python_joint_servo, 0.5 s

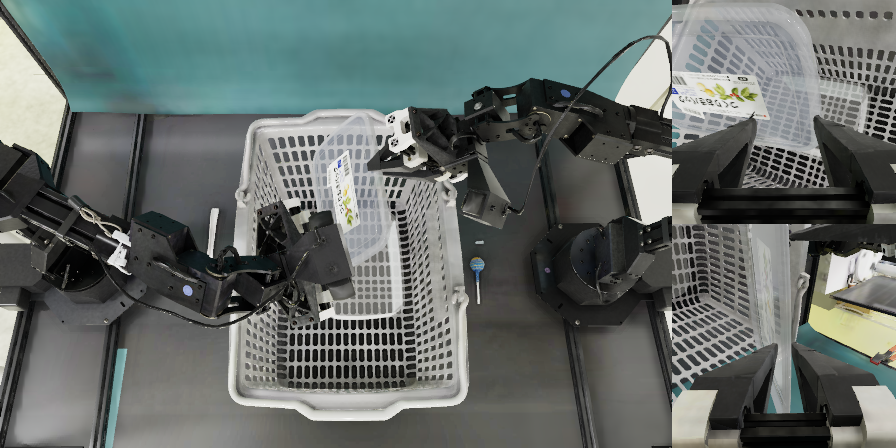R joints -9 -18 7 10 52 -109, 33 -53 381, -2 77 -64, -12 63 76, 7. L joints -26 3 -5 44 73 -42, -61 7 325, 46 -58 -67, -89 -30 -35, 44. Camera -313 3 992, 40 1 -92, 0 -100 -1
right.servo_j([-0.156, -0.308, 0.121, 0.182, 0.903, -1.899])
right.gripper.move(0.007)
left.servo_j([-0.451, 0.054, -0.094, 0.773, 1.270, -0.730])
left.gripper.move(0.044)

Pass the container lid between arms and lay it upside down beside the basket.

right.servo_j([-0.136, -0.378, 0.140, 0.142, 0.974, -1.890])
right.gripper.move(0.000)
left.servo_j([-0.519, 0.020, -0.108, 0.766, 1.358, -0.739])
